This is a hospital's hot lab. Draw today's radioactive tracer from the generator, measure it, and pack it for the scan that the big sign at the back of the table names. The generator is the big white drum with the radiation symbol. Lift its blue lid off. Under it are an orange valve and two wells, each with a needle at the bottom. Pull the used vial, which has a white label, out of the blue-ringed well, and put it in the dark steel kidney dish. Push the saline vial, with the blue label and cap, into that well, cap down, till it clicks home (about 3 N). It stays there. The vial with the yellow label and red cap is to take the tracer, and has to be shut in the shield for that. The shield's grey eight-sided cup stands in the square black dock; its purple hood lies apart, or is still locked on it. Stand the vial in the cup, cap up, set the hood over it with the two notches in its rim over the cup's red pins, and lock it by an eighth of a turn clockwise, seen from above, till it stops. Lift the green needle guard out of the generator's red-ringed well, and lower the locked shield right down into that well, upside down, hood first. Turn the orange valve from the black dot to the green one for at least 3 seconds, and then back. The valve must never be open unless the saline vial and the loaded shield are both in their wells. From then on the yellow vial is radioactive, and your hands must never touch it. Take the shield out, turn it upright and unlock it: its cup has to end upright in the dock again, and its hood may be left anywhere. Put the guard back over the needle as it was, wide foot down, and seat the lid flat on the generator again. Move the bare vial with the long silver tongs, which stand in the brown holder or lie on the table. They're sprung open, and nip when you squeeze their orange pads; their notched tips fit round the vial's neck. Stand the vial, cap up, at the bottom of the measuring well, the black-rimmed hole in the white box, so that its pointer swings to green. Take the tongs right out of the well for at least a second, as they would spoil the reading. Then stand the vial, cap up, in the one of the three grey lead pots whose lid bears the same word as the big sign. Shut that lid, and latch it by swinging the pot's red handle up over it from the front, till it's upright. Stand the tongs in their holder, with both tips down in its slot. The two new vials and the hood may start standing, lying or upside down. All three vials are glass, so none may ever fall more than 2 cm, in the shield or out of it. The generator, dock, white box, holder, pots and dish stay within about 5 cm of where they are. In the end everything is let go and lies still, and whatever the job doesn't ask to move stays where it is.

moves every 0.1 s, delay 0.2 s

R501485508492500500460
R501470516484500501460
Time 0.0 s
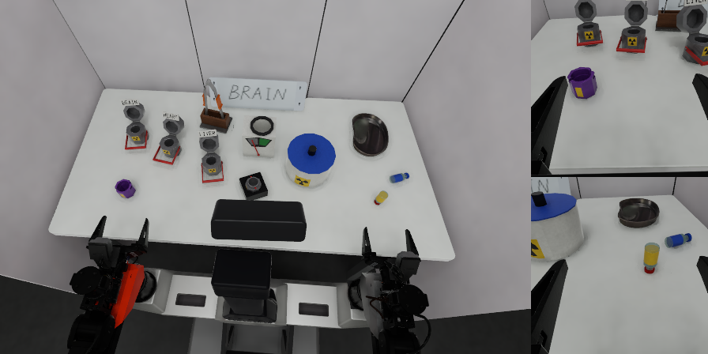C561 R586689317505500600600501495102 L413692324504502600600504496103

R502463535477499501460
R502467550474499501478
R499480565472498501490
R499488575472498501500
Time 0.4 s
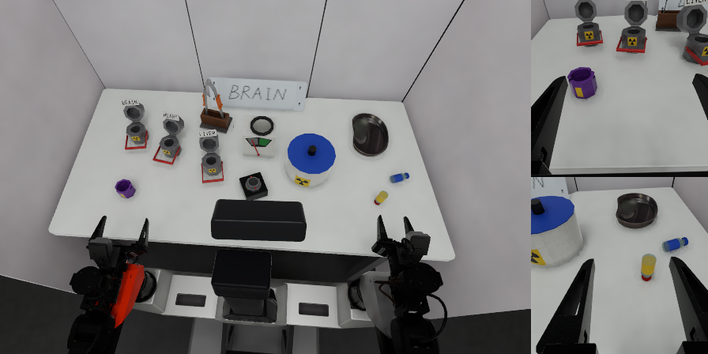C561 R586678323505515599600501494054 L413692324504502600600504496103

R489500581473494500500
R480507583474490500500
R464515577477485499500
R453520569480482498500
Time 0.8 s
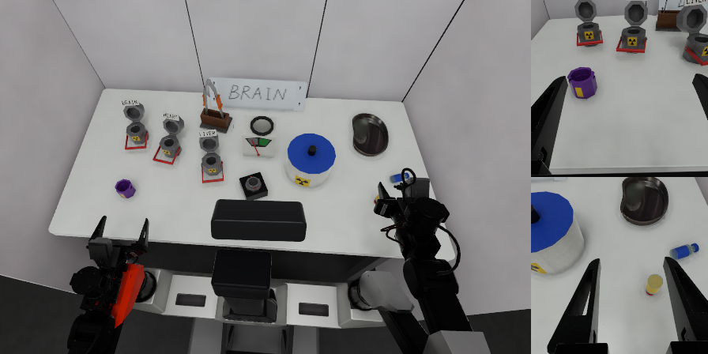C561 R585671344502539592600501498048 L413692324504502600600504496103

R445526556484481497500
R445529544486483497500
R444530536488484497500
R443531532489484497500
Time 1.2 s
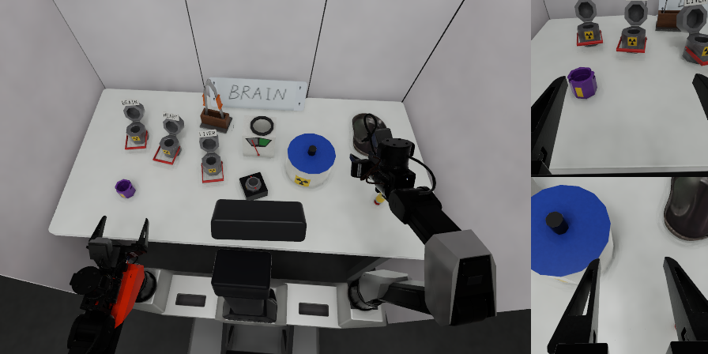C561 R569676368485558580598500519048 L413692324504502600600504496103

R448532524490486496500
R454530518491488496500
R472520509494493498500
R489509503498497499500
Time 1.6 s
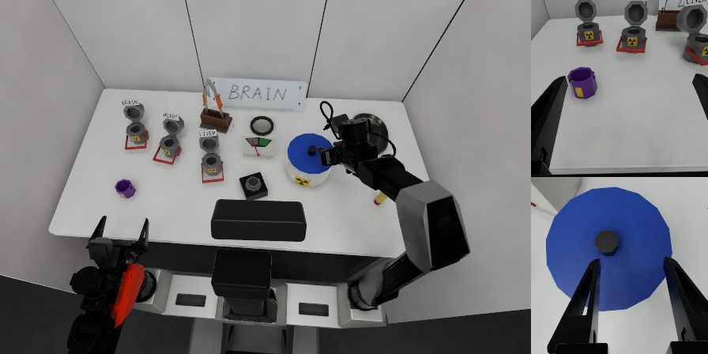C561 R550685379473568568593499537048 L413692324504502600600504496103

R498503500
hold
hold
hold
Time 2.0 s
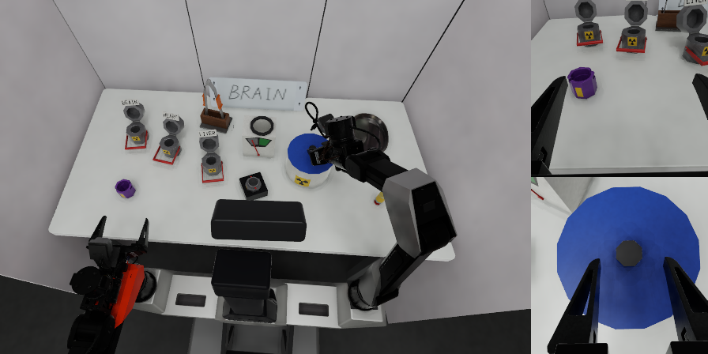C561 R545689381471571565591499541048 L413692324504502600600504496103

hold
R496512506
R492524513
R492529512498500500500
R494528509497500500500
R496517505
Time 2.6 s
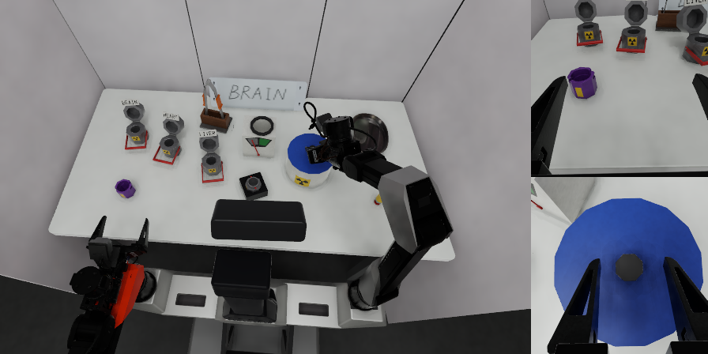C561 R543692385470569567591499541048 L413692324504502600600504496103

R498508501
R499503499
hold
hold
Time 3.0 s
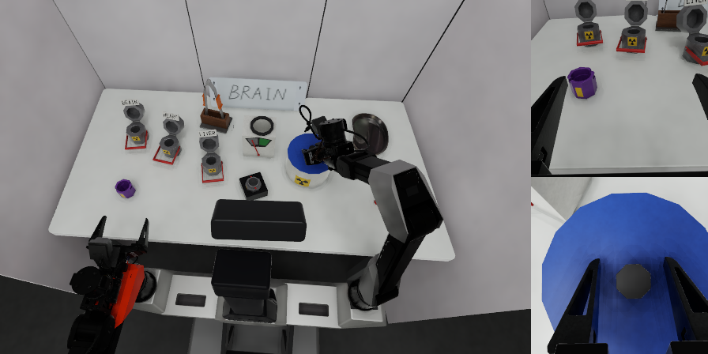C561 R542698386471570565591500542048 L413692324504502600600504496103

hold
R500501499499500500460
R500501500499500500460
R500500500500500500466
R500500500500500500477
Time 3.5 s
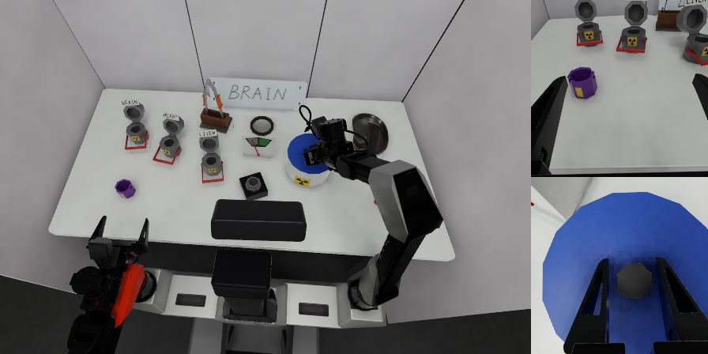C561 R542698386470570565591500541029 L413692324504502600600504496103

R500500500500500500477
R500500500500500500477
R500493500
R500486501
R505466493495510501490
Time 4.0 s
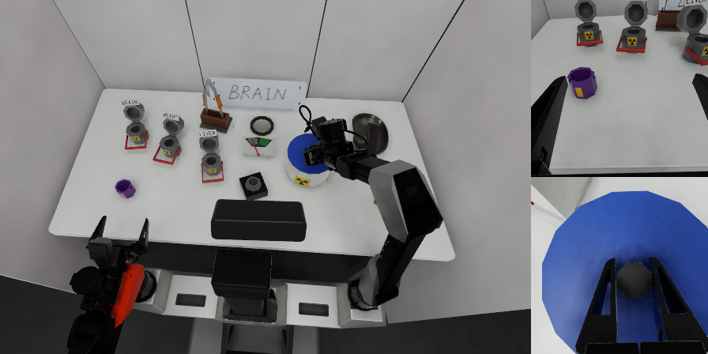C561 R542698386471570565591500542024 L413692324504502600600504496103

R510446488492520502490
R517436478494528501490
R523441468495533500490
R530470457496536497490
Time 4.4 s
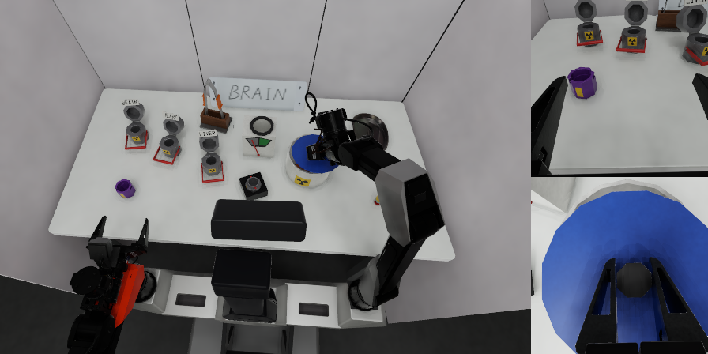C561 R546687381484579560598505521024 L413692324504502600600504496103

R533492456498537496490
R536514453502536494490
R540524454507536491490
R534540461509528491490
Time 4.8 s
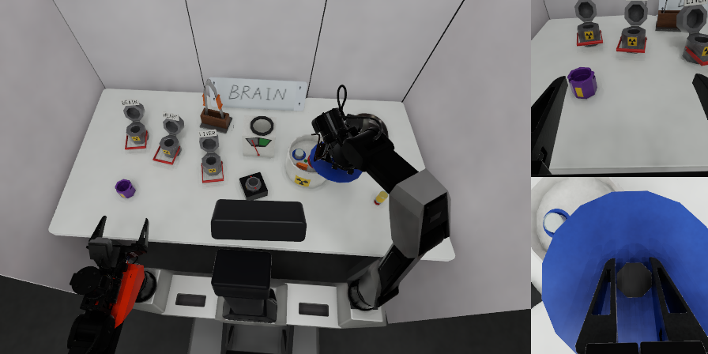C561 R558678365518581556594502466024 L413692324504502600600504496103

R528552471510521492490
R516564482505511495490
R507570491500502497490
R505565495
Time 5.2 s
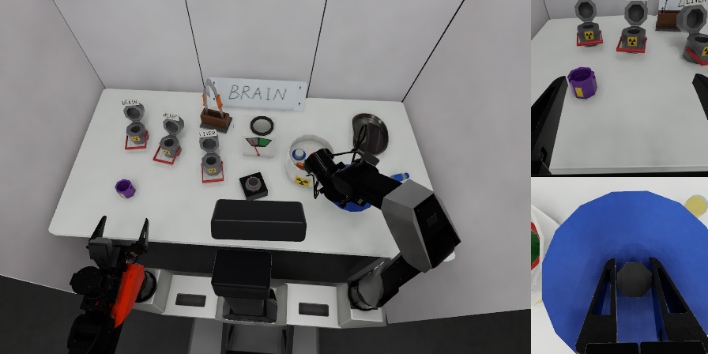C561 R570695352546571553574502433024 L413692324504502600600504496103

R506559493498500497490
R506538494498500497490
R504520496498500497490
R502506500
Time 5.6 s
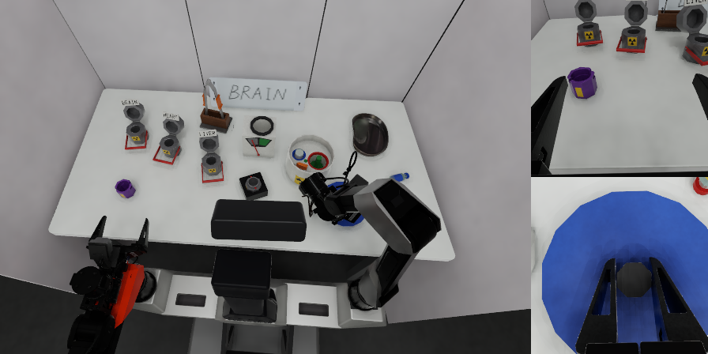C561 R571718350547571553573502432024 L413692324504502600600504496103

R502501501
hold
hold
R501500501501500500519
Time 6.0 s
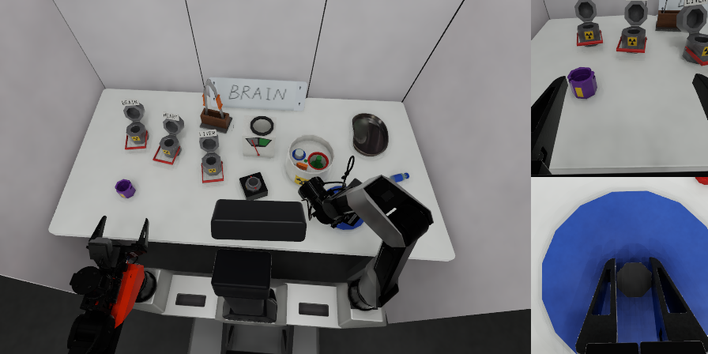C561 R571721349548571552573500432024 L413692324504502600600504496103

R501500501501500500519
R501500500500500500515
hold
hold
hold
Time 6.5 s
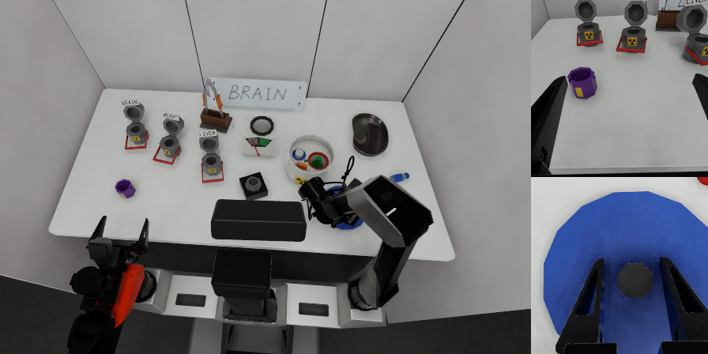C561 R571721350548570553574501432041 L413692324504502600600504496103

hold
R495489494
R490478489
R474463502499493502500
R464455515497488504500
R459450529497484506500
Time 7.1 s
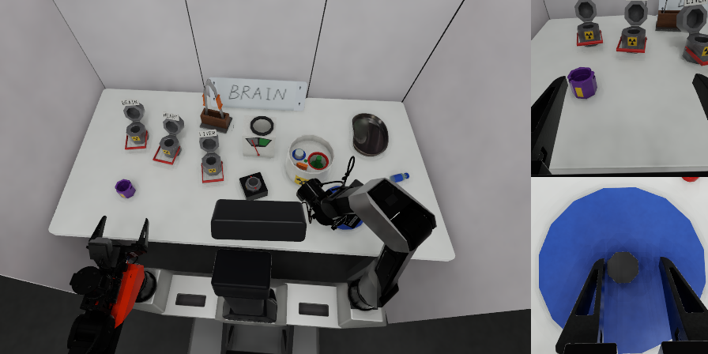C561 R570717346549571550574497432041 L413692324504502600600504496103

R461449534497480506500
R460454541499475507500
R460460545501472506500
R459482550504470505500
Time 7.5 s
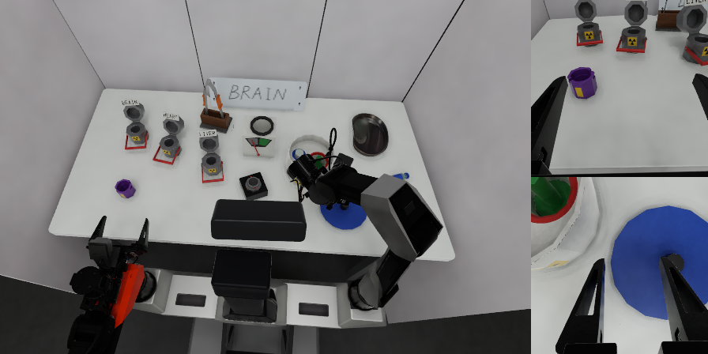C561 R555699357531577556589496455041 L413692324504502600600504496103

R458502553506467504500
R467518545507471500500
R475523538508476498500
R487518519504487498500
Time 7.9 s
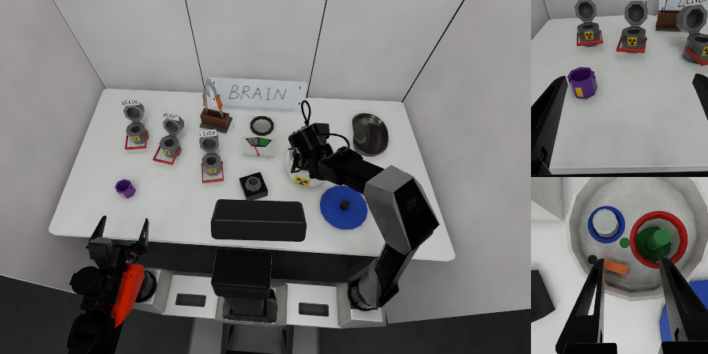C561 R539692376498574568600502501041 L413692324504502600600504496103

R497510506
R500503500
hold
hold
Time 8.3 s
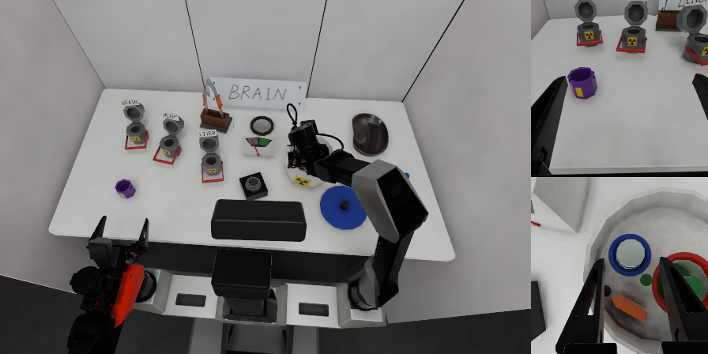C561 R535697384488571570599499517041 L413692324504502600600504496103

R498512508
R497524516
R499529516
R499528512
R499516506
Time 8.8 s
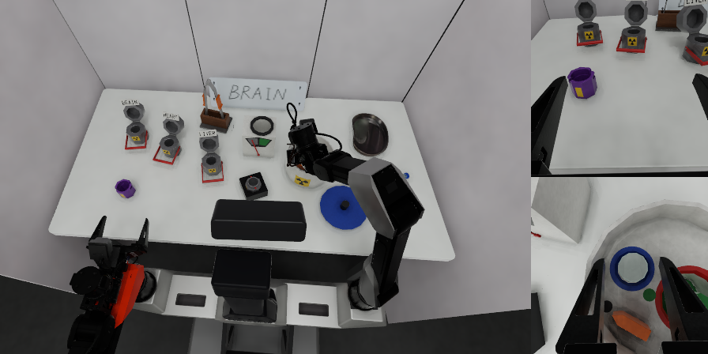C561 R534701388487569571599500517041 L413692324504502600600504496103

R499508501
R500503500
hold
hold
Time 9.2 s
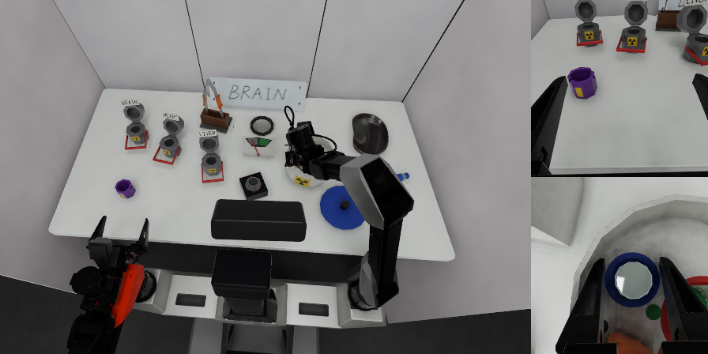C561 R534706390488570570599500517041 L413692324504502600600504496103

R500500500500500500460
R500500500500500500460
R500500500500500500473
R500500500500500500474
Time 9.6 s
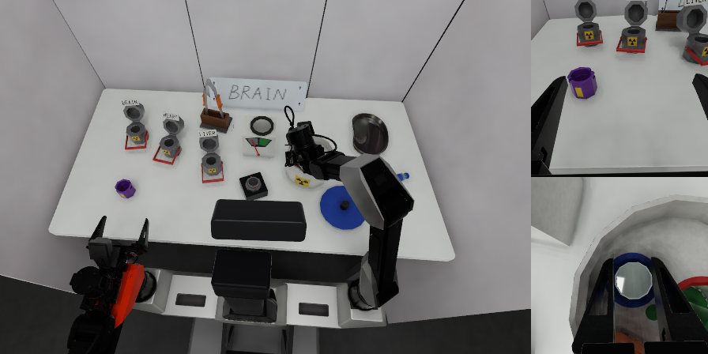C561 R534706390488570570599500517027 L413692324504502600600504496103

R500500500500500500474
R500486500501500501490
R500472500502500502490
R500462500
R499456501
R512451512502505501490
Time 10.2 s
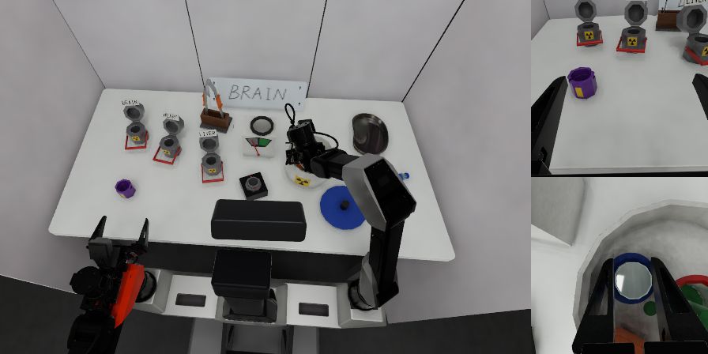C561 R534702389488571570599500517027 L413692324504502600600504496103

R524446523502510501490
R542455532502516501490
R552469534501519500490
R559497532499520499490
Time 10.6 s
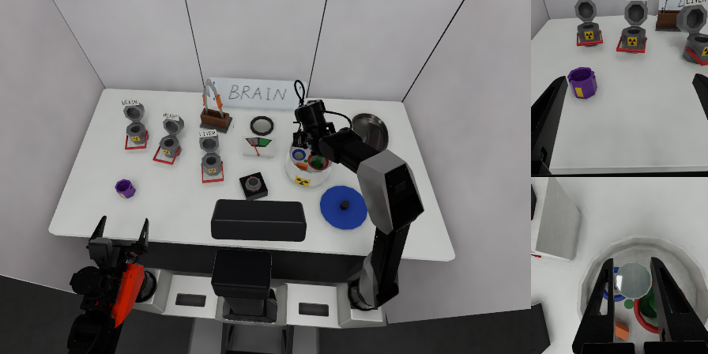C561 R540684394493570571600501509027 L413692324504502600600504496103

R560516531499520500490
R561528526499520500490
R562531523499519499490
R563532517498518499490
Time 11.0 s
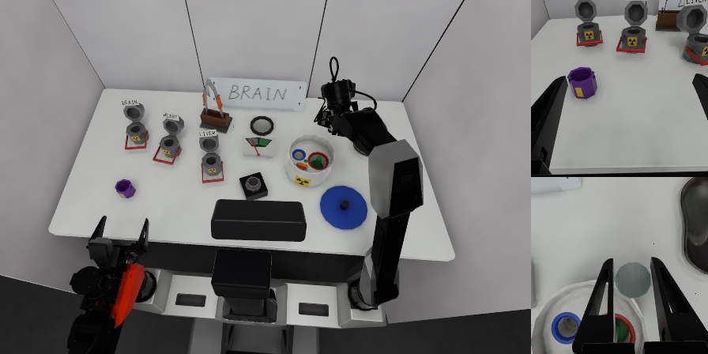C561 R562682405511570571599502483027 L413692324504502600600504496103

R564532513498519499490
R565532508499519499490
R564533505499518499490
R548539501499513500490
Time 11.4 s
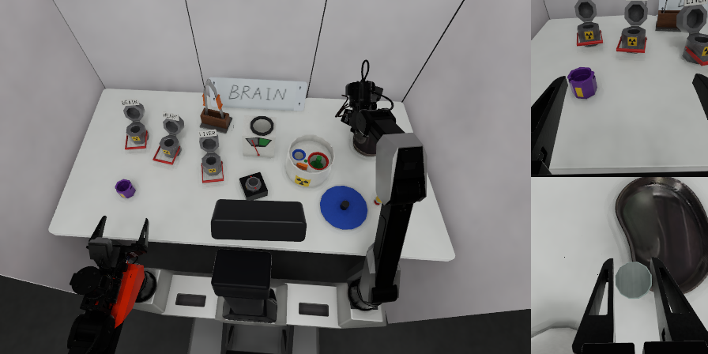C561 R586693412529570566591501459027 L413692324504502600600504496103

R531544500499508500490
R513536498498504500490
R503525498
R500510499
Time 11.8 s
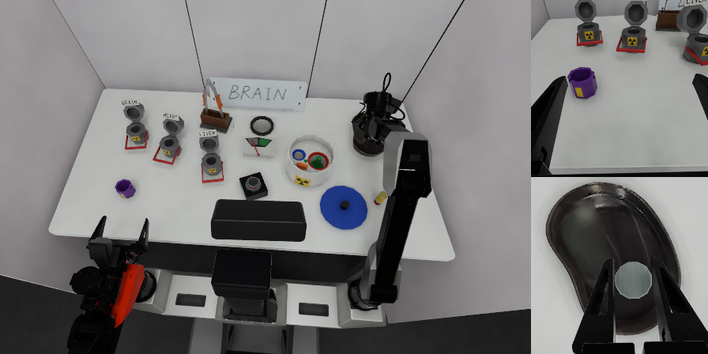C561 R603707412539570560584501445027 L413692324504502600600504496103

hold
hold
hold
hold
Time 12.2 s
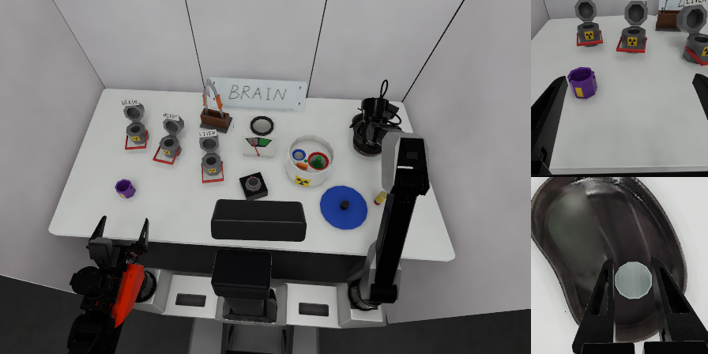C561 R604712412539571559583500445027 L413692324504502600600504496103

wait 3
R500500500
R500502500
R500504500
R499506500
R500507500
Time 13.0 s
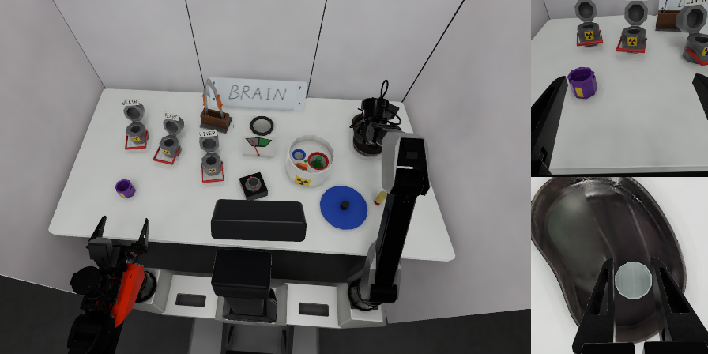C561 R604712412539570559583500444027 L413692324504502600600504496103

R500505500
R499504499
R499504499
R499504499
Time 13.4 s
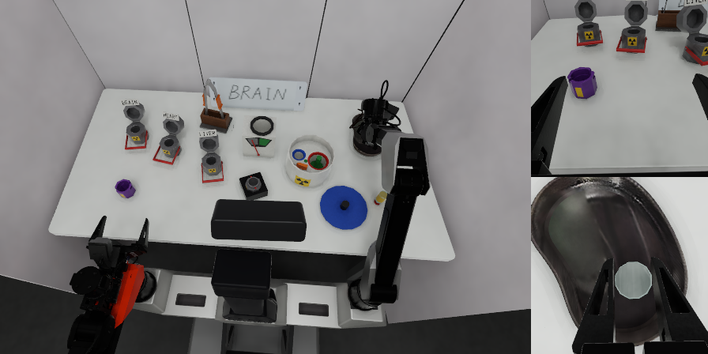C561 R604712412540570560583501444027 L413692324504502600600504496103

R499504499
R500504499
R499503499
R500500500500500500490
hold
hold
hold
R500500500500500500525
R500500500500500500525
R500500500500500500520
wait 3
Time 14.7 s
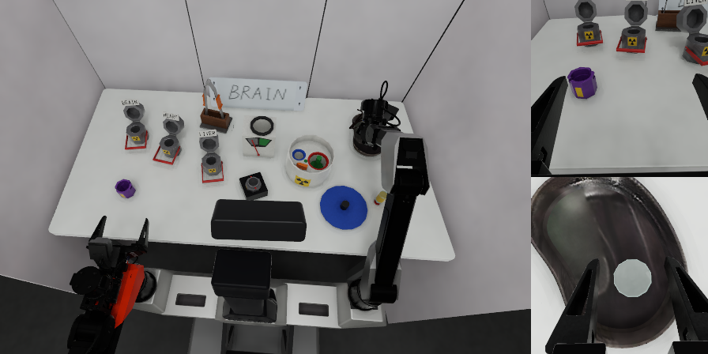C561 R604713412540570559583500444050 L413692324504502600600504496103

hold
R496489494
R493480489
R502474476500508499500
R514471467501517499500
R527482458502524498500
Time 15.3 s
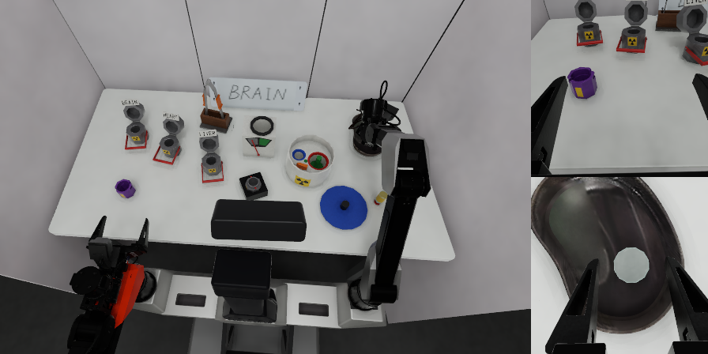C561 R603709409541571558582500442050 L413692324504502600600504496103

R536492455503528496500
R539509452502529495500
R537520453501528495500
R528523458501522495500
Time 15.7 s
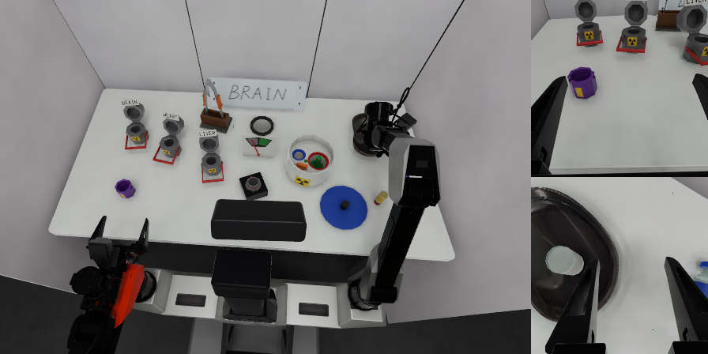C561 R613704393561566543557501418050 L413692324504502600600504496103

R523520463502518494500
R513512478501510497500
R505505491499503499500
R502500499
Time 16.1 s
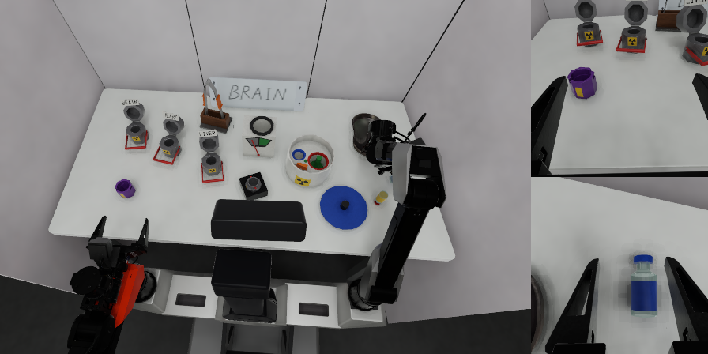C561 R623712378575561525531500405050 L413692324504502600600504496103

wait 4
R502515498500501500500
R502530495500502500500
R501534493
R500530495
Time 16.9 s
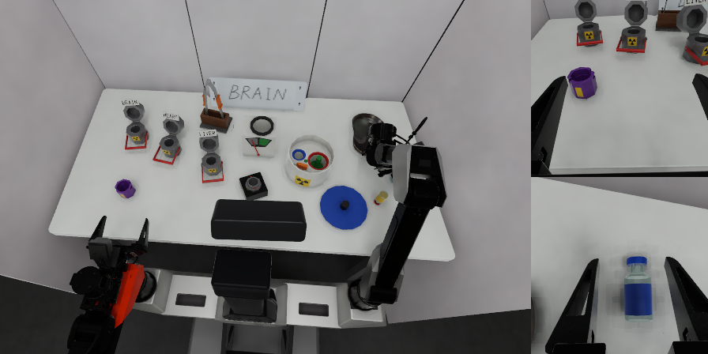C561 R624714377577560524529502404050 L413692324504502600600504496103

R500517498
R500508498
R500502499
R500501499
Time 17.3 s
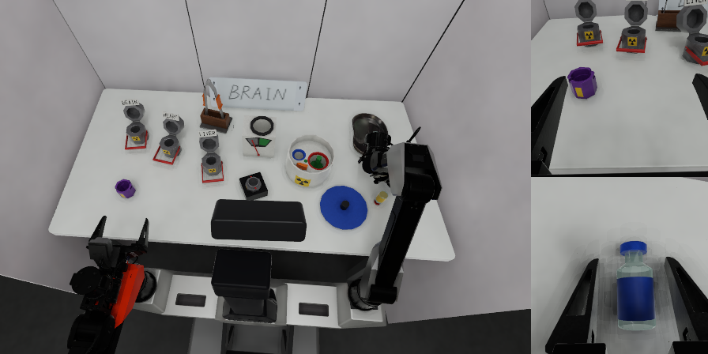C561 R624723376577560523528500404050 L413692324504502600600504496103

hold
R500501499500501500460
R500501499500501500460
R500501500500500500463
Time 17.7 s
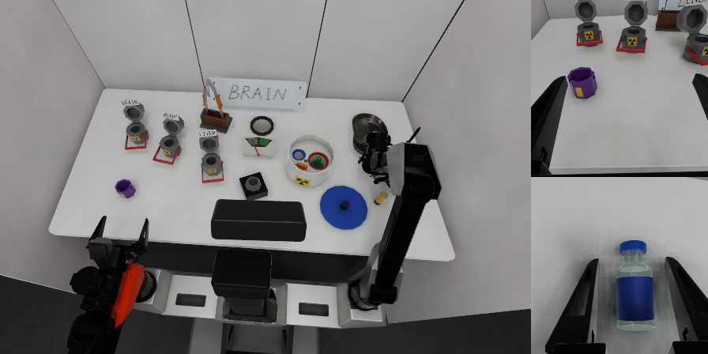C561 R624723376577560522528501404043 L413692324504502600600504496103

R500501500500500500474
R500500500500500500474
R500500500500500500474
R501489501500499501490
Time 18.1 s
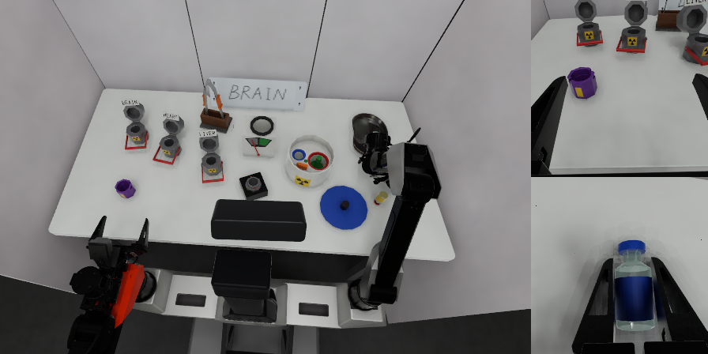C561 R624723376577560522527501404027 L413692324504502600600504496103

R503478502
R523478514500492501490
R543481529502486502490
R548495524505489500490
R542506517504491498490
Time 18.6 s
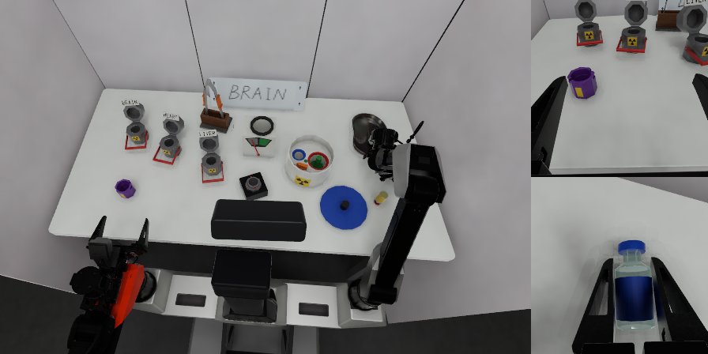C561 R628719379573563527537497407027 L413692324504502600600504496103

R521515507501495499490
R507517500
R500510499
R499503501
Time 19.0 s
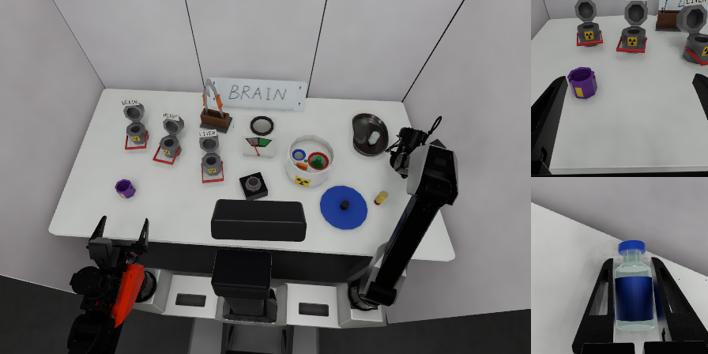C561 R642721385571560537547500411027 L413692324504502600600504496103

R499498502
R500498502
R500498502
R499498502
R499498501
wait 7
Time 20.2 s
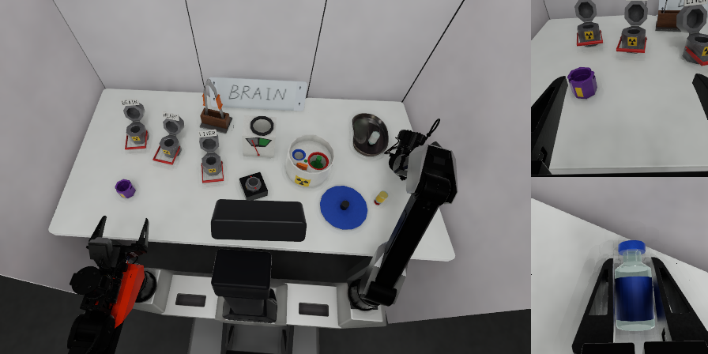C561 R642722385570561537547500412027 L413692324504502600600504496103

R500501501
R500501501500501499490
R500503501
R500505500
R501506499
R501507499
R501505499
R501504498
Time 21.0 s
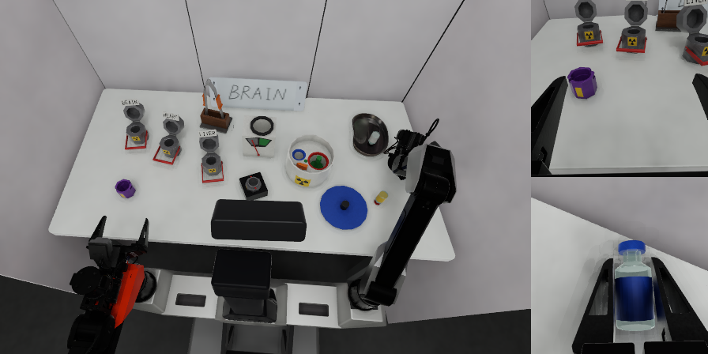C561 R642723386571560538547501412027 L413692324504502600600504496103

R501503498
R501503498
R501503498
R501503498
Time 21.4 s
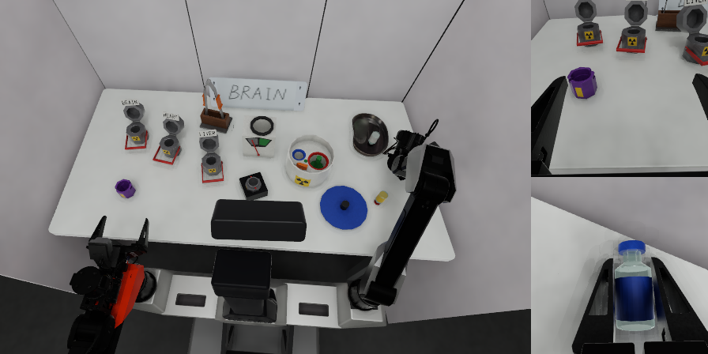C561 R642723386571560538547501412027 L413692324504502600600504496103

R500502498
R500502498
R500502499
R500502499
R500500500
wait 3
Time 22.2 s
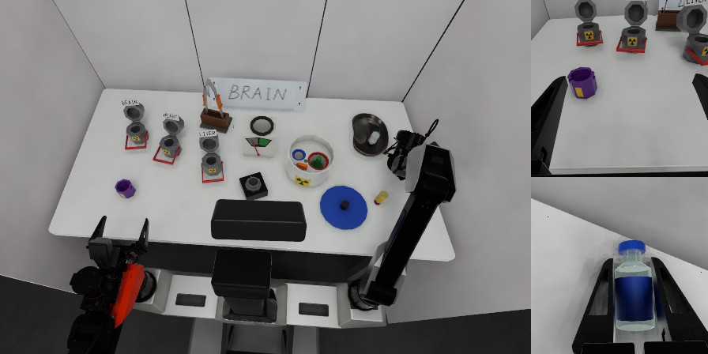C561 R642723386571559537546501411027 L413692324504502600600504496103

hold
R500500500500500500525
R500500500501500500525
R500499500501500500520
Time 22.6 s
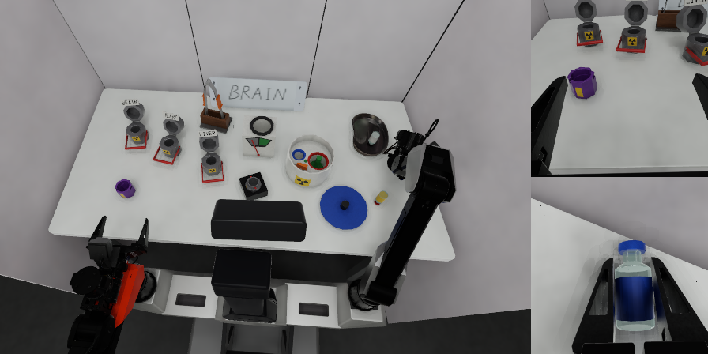C561 R642723386571560537546500411029 L413692324504502600600504496103

R500497501
R500497502
R501498501
R500498501
